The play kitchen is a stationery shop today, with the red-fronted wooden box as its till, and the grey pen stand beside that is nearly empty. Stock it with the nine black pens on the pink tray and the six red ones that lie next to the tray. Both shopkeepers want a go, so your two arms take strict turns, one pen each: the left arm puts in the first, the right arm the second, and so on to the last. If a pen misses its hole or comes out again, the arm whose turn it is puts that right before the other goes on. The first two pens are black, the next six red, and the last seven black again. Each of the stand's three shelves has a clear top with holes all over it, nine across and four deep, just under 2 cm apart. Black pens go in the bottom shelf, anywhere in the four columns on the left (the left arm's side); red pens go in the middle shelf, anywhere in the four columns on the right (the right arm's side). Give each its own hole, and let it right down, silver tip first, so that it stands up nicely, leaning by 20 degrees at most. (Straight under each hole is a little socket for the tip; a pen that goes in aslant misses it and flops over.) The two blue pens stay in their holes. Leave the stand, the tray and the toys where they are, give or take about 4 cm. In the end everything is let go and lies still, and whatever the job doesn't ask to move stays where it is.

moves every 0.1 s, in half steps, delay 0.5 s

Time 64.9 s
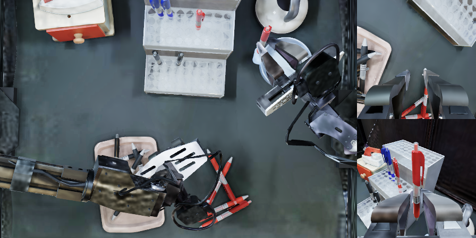C588 R533650286443527578421508439009 L497691238515595528581472552019

R490496511514494500492 L507492489
R494498506507498500492 L507492489
R497496502 L505494490
R497496502 L507492489
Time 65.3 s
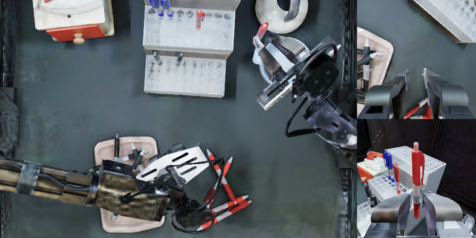C588 R532650289438517577424513436009 L496692236512595529584475548019

R497496502 L506494491
R496496500 L504496495
R497496502
R498496501
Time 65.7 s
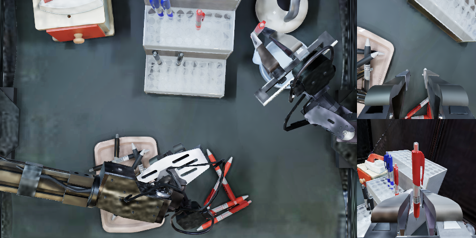C588 R531650290436514576426517435009 L497691235512595529584475547019

R498494501
R498496501
hold
R498496501
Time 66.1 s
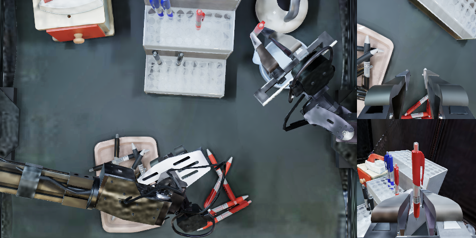C588 R531650290436513576426517435009 L497691234513595528584474547019

hold
R498496501
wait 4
R490500514497500502492 L514498489500500500508
R478504525493498507492 L529498479499500498508
R467512542489500512492 L546510464498500501505
R460520549487498513492 L556516458
R470518535491498508492 L543514466
R479516520493498507492 L544518465
R485518510493498507492 L552522463
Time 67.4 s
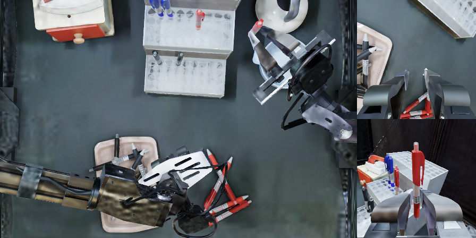C588 R529650292436513575426515434009 L499690233514595528584474547024

R488520507494498506492 L550524464
R494510506 L542528469
R498504501 L536526475
L530526481
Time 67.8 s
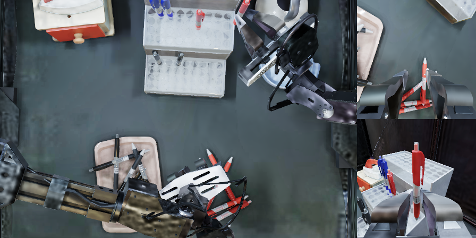C588 R524654299435514575425503434009 L509691226514595527584474548026

L524522485
L517516489
L513516494
L508516495
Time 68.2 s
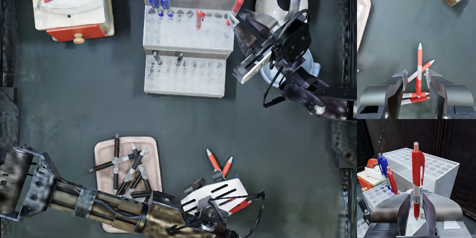C588 R522656300434515574425500433009 L516694221514595527584474548026

L508516497
L508516497
L508518495
L507516496
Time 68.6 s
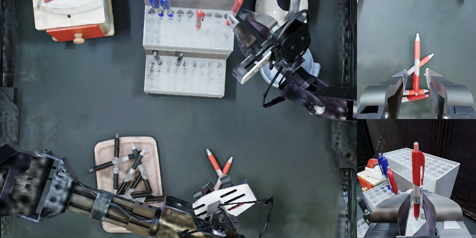C588 R522656300434515574425500433009 L520698218514595527584474548026

L503508498
L501504497
hold
hold
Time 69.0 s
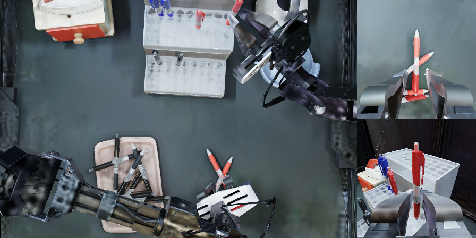C588 R522656300434515574425500433009 L522700217514595527584474548026

L500504500
L500504500
hold
hold
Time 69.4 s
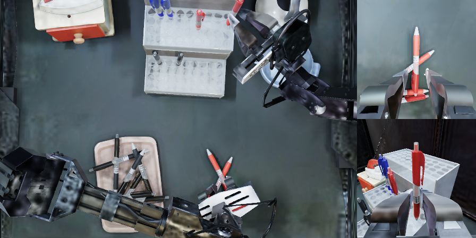C588 R522656300434514574425500433009 L523701217514595527584474548026

hold
R502522499498500497492 L498514504501500502500
R501538497499498494492 L495532508
R502536499499500494492 L495528508
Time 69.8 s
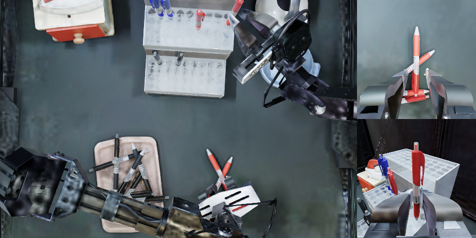C588 R522656300434514574425500433009 L523702217513595527584475548026

R504534500499500494492 L496530509
R503534501 L499526513
R503536501 L500528514
R503532501 L500528514
R504524500 L500522514
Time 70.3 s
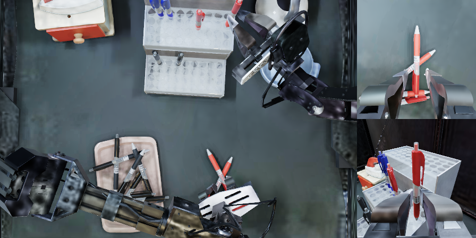C588 R522659300434516574426500433009 L523704216514595527585475547026

R504526500 L500518514
R506524501 L500516514
R506526501 L502516518
R506524501 L502512518
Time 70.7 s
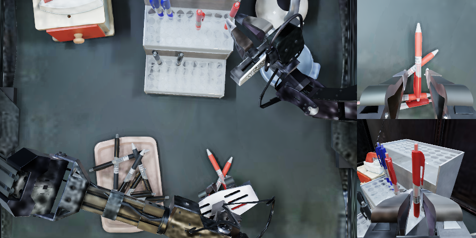C588 R522663300434517573426500433009 L523707216514595527585475546026

R502512499501500502492 L503512519
R503506501502500503492 L506510520502498499500
R503504501 L506504517
R502506499 L504502518
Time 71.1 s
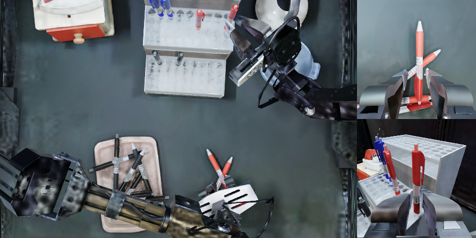C588 R522666300434517573426500433009 L523709216514595527585475546026

R502506499 L502502518
R502506499 L500504519
R502506499 L501504516
R503506501 L500502514
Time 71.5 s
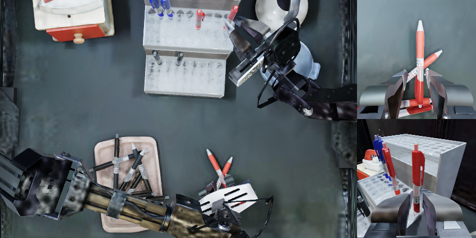C588 R522666300434515574426499433009 L524710216514595527585475546026

R503504501 L499502510
R503504501 L498502504
hold
hold
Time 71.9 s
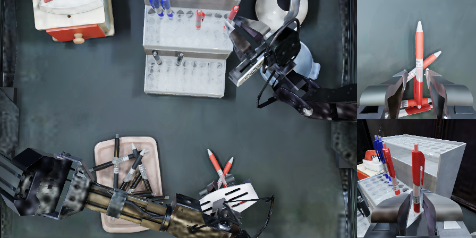C588 R522666300434515574426499433009 L524710217514595527585474546026

L501496497
L502494499
L502496499
L501494497
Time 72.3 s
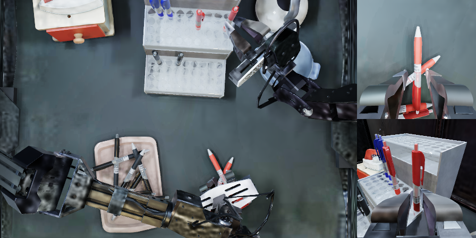C588 R522667300434515573426500433009 L524711219513595528585474546026

hold
L501496497
L502496499
L501496497
L501496497
L502496499
hold
L502496499
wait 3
R500500500500500500514 L501498497499500498474
R500500500498500501507 L499498498500500500474
L501498497499500498487
L498502501498500501493
L498502501498500501493
L497504499501500502493
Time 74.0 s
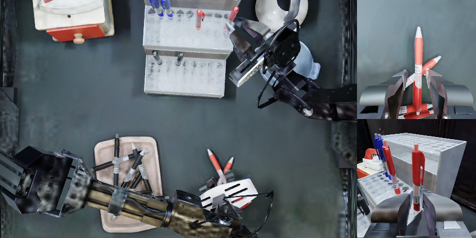C588 R522667300434515573426500433011 L524711219513595528585474546014

L498502501
R510500489 L499502503
R519498478
R522496467499496491500 L500488500
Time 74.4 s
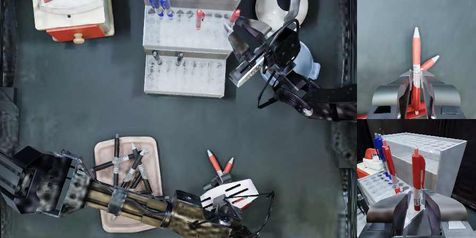C588 R522667300434515573426499433016 L524711219514595528585474547008

R518492461497488481500 L500474500
R520494452494482471500 L501448502497496492493
R520496445490480466500 L505416504494490483494
R511502458492486476500 L505432504493492485494
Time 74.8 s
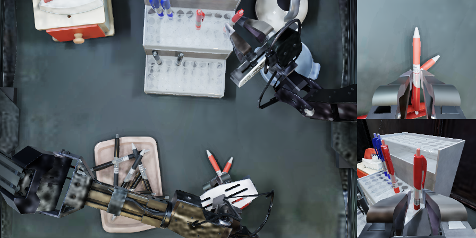C588 R523667300434515574425499434016 L524711219513595528585475547008

R509504454490486480500 L500438512494490483493
R514504447491484475500 L497438521492484479494
R511502446490484476500 L497432525492484479494
R512502436490484476500 L498428534491482475494
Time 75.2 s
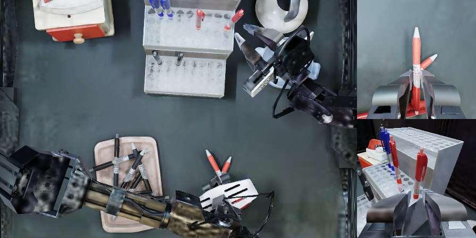C588 R528666294433525570430508429016 L523707219514595527584474548008

R515502427487482472500 L494428539490480473494
R509496435489484479500 L497442533492484476494
R509498431487486480500 L494448539493484478494
R511500424488486477500 L493450545492482476494
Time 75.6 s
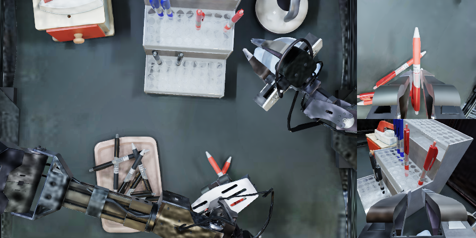C588 R532666285432540562440518422016 L523693220525594524576466556008

R510500425491486478500 L495454541492484479494
R511500424492484479500 L494456546493484478494
R514502420491484478500 L493460549491482478494
R513500419491484478500 L493460549492484476494
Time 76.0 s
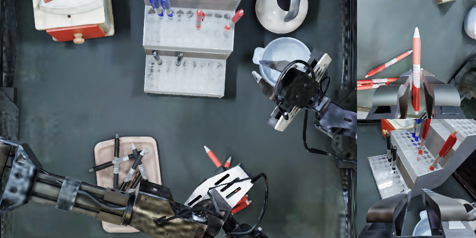C588 R536667276434552555449523417016 L523683224535591522565460564008

R513500416492484476500 L492464552492484476494
R515502415491484475500 L491470553491484478494
R514506413491482475500 L491470553491484478494
R516508412491482475500 L492476555492482479494
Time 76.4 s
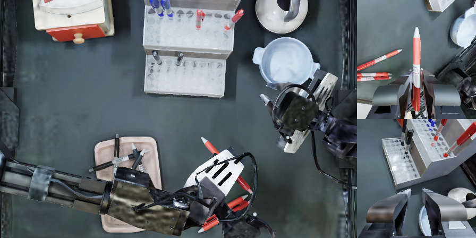C588 R541669263440566546461527412016 L521674232546586521551455573008

R515508411493482474500 L493476556493482478494
R515510408493482474500 L492480555493484478494
R515510408493482474500 L492482559493484478494
R518510408491482475500 L492486559493484478494
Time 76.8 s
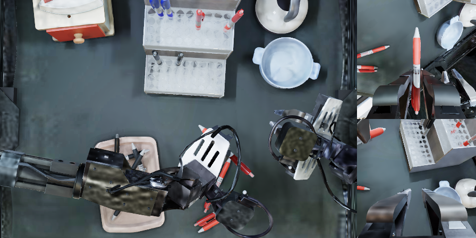C588 R545670252447575540471528408016 L520667239555581521538453579008

R519512410493482474500 L492488559493484478494
R518514408491482475500 L493490556492484479494
R517514407491482475500 L493492556492484479494
R519514410491482475500 L494494558492486479494
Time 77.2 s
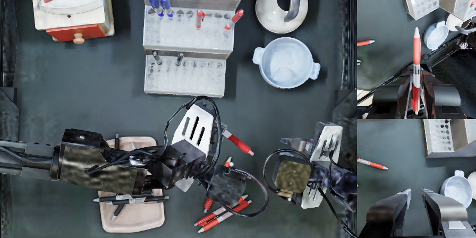C588 R549673236459586531485528405016 L518661249565572524521453586008

R519516410491480475500 L494498558493486478494
R521518409491480475500 L494498558493484478494
R518516413491482475500 L495502555494484480494
R518518413491482475500 L496504554494486480494
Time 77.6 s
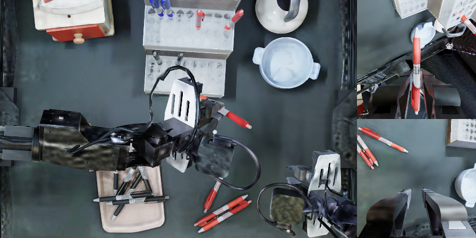C588 R554676223471592525498525403016 L517657258572563528504456590008

R518522413490482473500 L496504557494486480494
R519520422490484476500 L497508552495488484494
R518522420490482476500 L498508553496486482494
R521526416489480471500 L497512556493482478494
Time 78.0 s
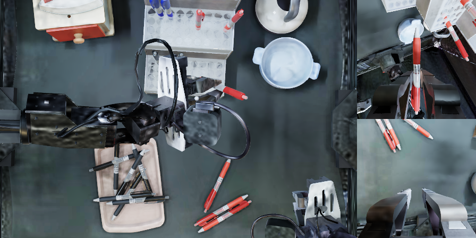C588 R558680209485597520512521403016 L516654268578553532488462592008

R516522428490484476500 L498514546498486485494
R514520437491484478500 L501518547499488487494
R513520442492484479500 L503522546497486483494
R512518448491486482500 L503526543497486488494
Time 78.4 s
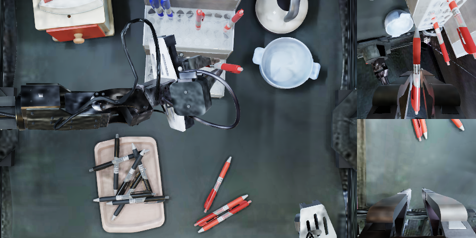C588 R562684199498599516522516404016 L516652276582544537475470592008

R510514456491488486500 L506534543498484489494
R507510462493490488500 L507534541497484488494
R505508466492492491500 L506536536497484488494
R502502473494494494500 L504536528500490496494
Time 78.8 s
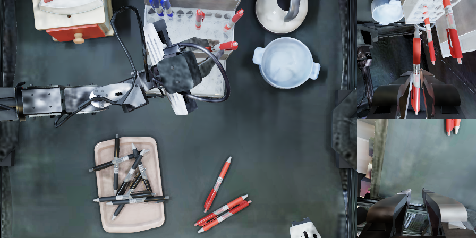C588 R565690189513598513532508406016 L516649283584533542462481591008

R501496478494494499500 L505534523498490497494
R499496484496496500500 L508536524497488495494
R499494484496496500500 L510534524496486490494
R499494484496496500500 L510530520497490492494
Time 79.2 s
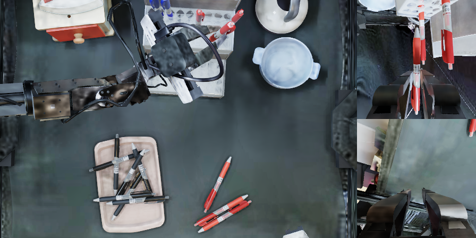C588 R567693184523597512538502408016 L517648289584523549451492587008

R498494485494498501500 L511526517499490494494
R500496488 L514524515497490492494
R499496491 L514522510499492494494
R501496494 L510518508
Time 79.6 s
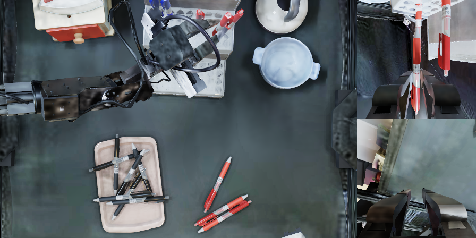C588 R567694183524596512539502408016 L517650292582519554446498584008

L509518504
L508518502
L508518502
L510520501
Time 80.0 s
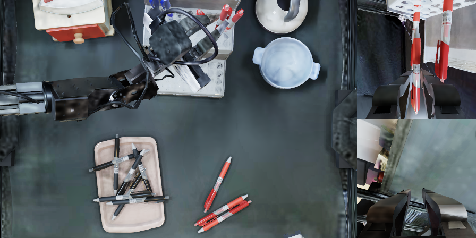C588 R567693182524596510540500408016 L518651294580516557442504581008

L507514500
L504506500
hold
hold
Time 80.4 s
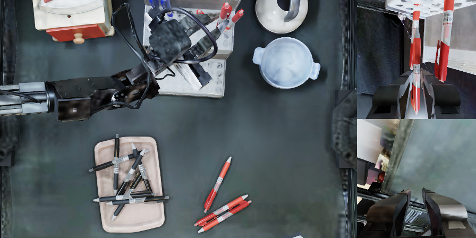C588 R567693182524597510540500408016 L518651295580515558441504581008

hold
hold
hold
hold
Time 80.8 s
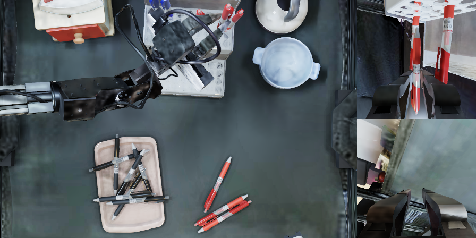C588 R567693181524597510540499408016 L519653295580515558441503580008

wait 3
R486502511502492499511 L500514500498500501494
R470502519503486498511 L498530501
R447504533505480497506 L498528501
R432508545505478497500 L497520499
R438508544506480499500 L494516499
R436508545506482499500 L494514501
R433510544505480497500 L494514501
R427510546505478497500 L494514501
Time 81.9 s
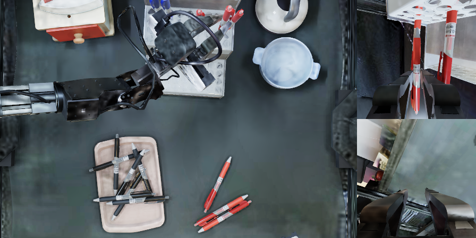C588 R565693183524596511547499412025 L520654295580515558441504580008

R424512552507478496500 L496510500
R423514551505478497500 L496506500
R426516551505478497500
R428520550506476499500
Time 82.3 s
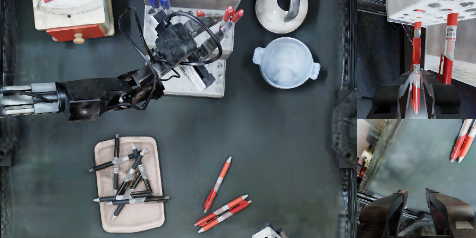C588 R553693190523596518561500421026 L520655295580515558441504581008

R429522549506476499500
R436520545505478497500
R455514533503486498500
R464516530503488498500
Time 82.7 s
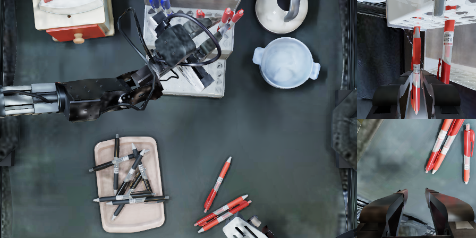C588 R541695197522595522571500430026 L519657295580516558441503581008

R468518525503486498500
R470518524503486498500
R473516521503488498500
R478512521503492501500
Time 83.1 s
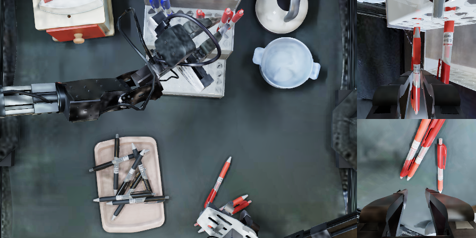C588 R529699205519594528582500443026 L519657295580516558441503581008

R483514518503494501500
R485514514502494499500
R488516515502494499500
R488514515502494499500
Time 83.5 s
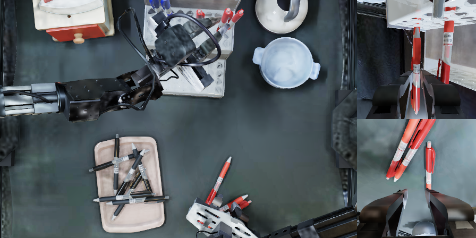C588 R525701208518593531587500451026 L519657295580516558441503581008

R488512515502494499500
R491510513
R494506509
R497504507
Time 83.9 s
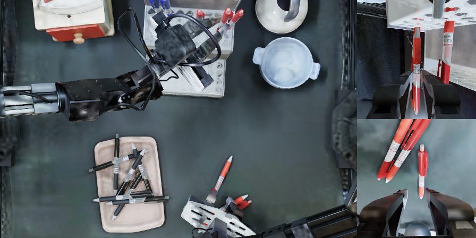C588 R523703210517593533589500455026 L519657295580516558441503581007

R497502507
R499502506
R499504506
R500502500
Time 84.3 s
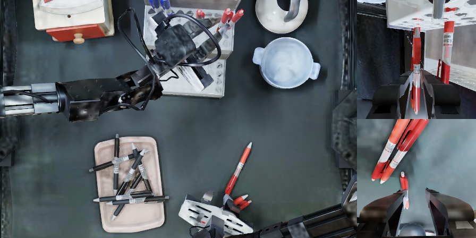C588 R522704211516593534591500458026 L519657295580516558441503581007

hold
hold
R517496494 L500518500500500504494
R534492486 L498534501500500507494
